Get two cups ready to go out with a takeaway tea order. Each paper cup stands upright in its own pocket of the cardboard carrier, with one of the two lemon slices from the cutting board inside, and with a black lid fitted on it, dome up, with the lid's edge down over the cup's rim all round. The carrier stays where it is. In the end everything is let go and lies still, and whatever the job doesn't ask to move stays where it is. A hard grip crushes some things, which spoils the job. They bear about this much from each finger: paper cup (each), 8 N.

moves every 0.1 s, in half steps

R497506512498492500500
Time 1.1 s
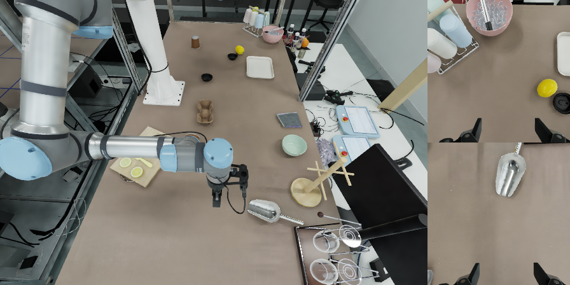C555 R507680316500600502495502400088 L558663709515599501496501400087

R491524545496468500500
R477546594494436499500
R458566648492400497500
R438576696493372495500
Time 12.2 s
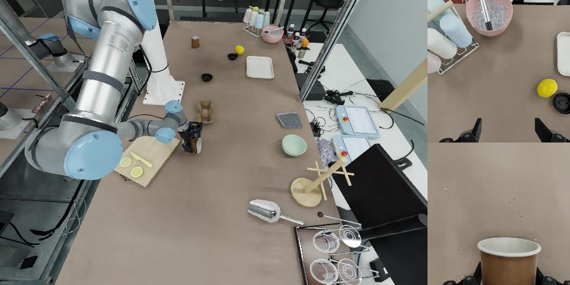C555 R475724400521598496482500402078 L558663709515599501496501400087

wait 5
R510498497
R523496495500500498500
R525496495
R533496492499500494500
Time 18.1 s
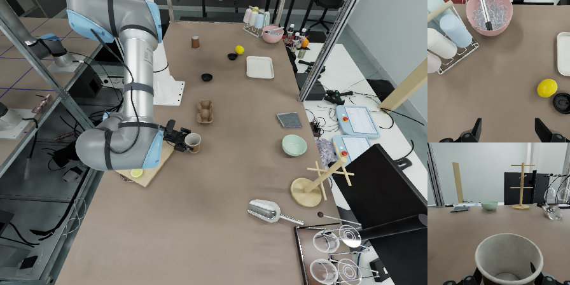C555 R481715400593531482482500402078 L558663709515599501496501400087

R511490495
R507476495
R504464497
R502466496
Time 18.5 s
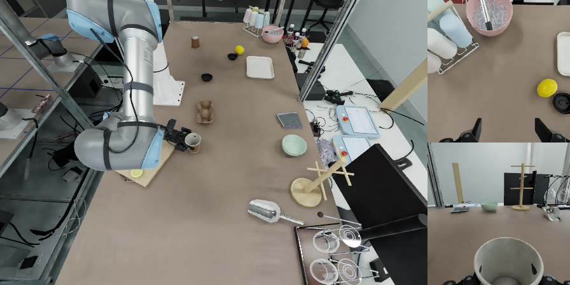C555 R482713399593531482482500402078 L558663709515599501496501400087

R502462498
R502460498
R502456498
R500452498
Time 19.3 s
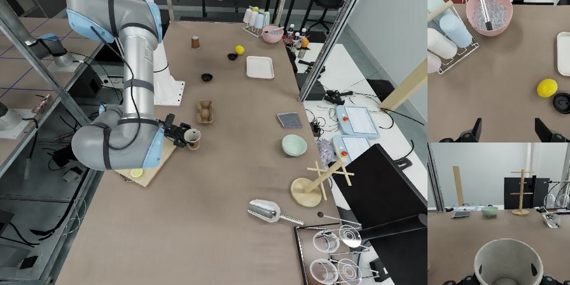C555 R482703399593531483482500402078 L558663709515599501496501400087

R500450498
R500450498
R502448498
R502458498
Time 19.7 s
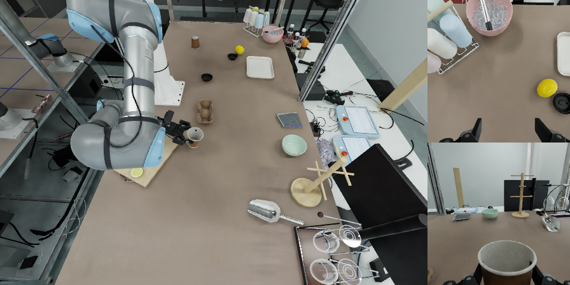C555 R482697399593531483482500402078 L558663709515599501496501400087

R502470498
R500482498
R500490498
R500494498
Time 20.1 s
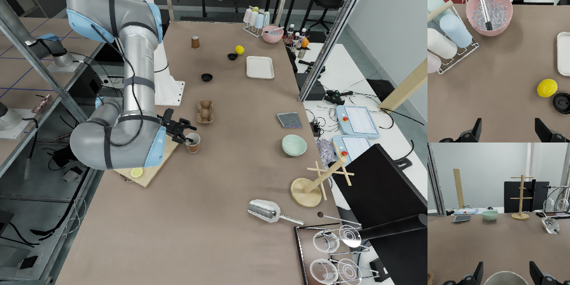C555 R482695399593531483482500402078 L558663709515599501496501400087

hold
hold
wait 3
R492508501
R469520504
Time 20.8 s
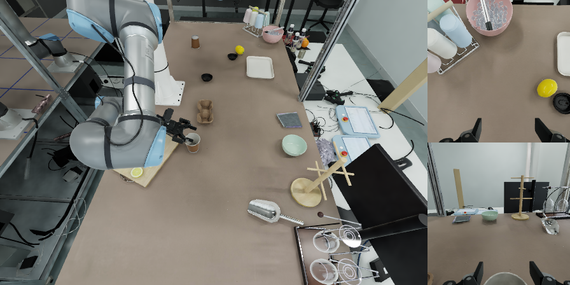C555 R482694399593531482482499402078 L558663709515599501496501400087

R439534509500500502500
R408542515
R389540521
R386532523502500498500
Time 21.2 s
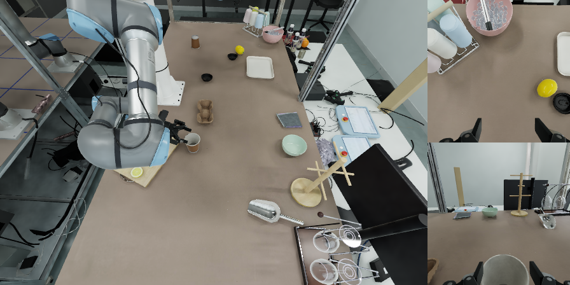C555 R472699400593532482482499402078 L558663709515599501496501400087

R405520521
R434510516
R458504511
R477502507
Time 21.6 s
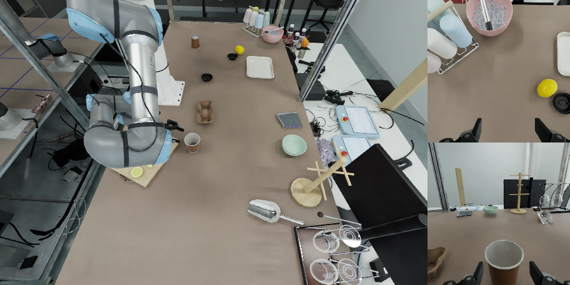C555 R463701402593531483482500402078 L558663709515599501496501400087

R487500505
R494500501
hold
hold
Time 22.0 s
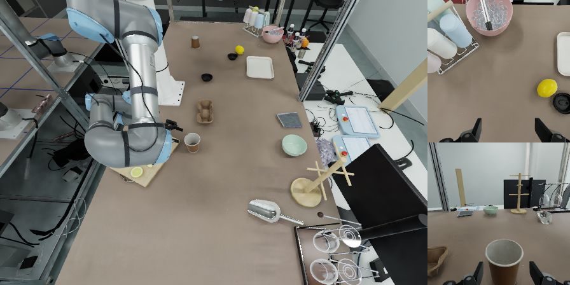C555 R462701402594531483482500402078 L558663709515599501496501400087

hold
hold
hold
R502500500500500500510
R500500500500500500510
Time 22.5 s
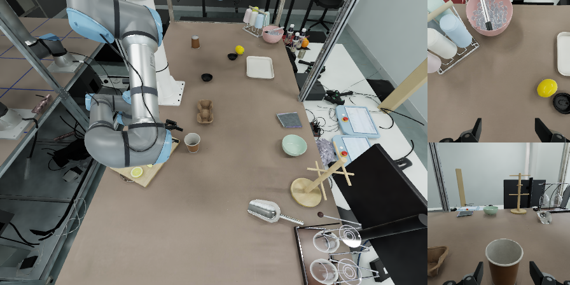C555 R462701402594531483482500402078 L558663709515599501496501400087

R500500500500500500510
R500500500500500500510
hold
hold
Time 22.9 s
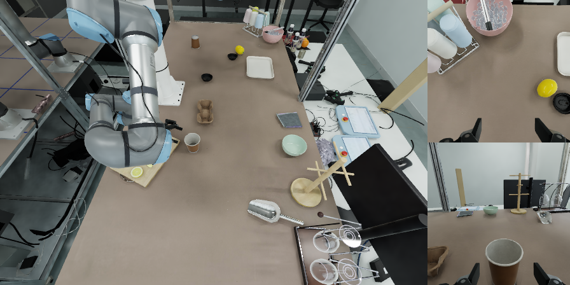C555 R462701402594531483482500402088 L558663709515599501496501400087

hold
R506520501
R518564498
R532604498
R539612497
R533588496
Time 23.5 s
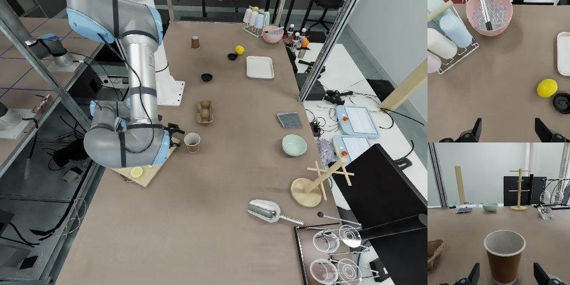C555 R465710402593531483482500402088 L558663709515599501496501400087

R525558497
R514532498
R508516501
R504506500
